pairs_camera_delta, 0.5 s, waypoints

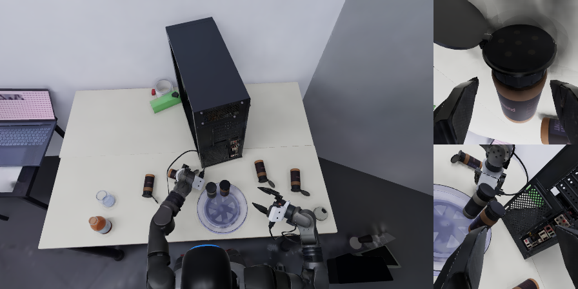R 146 184 939, -84 -35 42, 28 -94 -22, 54. L -158 136 1163, -26 7 96, -40 90 -17, 65. Camera 1117, -1 -47 -88

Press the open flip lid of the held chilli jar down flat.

R: rotation rx=+0.0 ry=+0.0 rz=-0.1 grip=-1 | L: position x=+0 y=+5 z=+3 rotation rx=-0.7 ry=+0.2 rz=-0.2 grip=-1
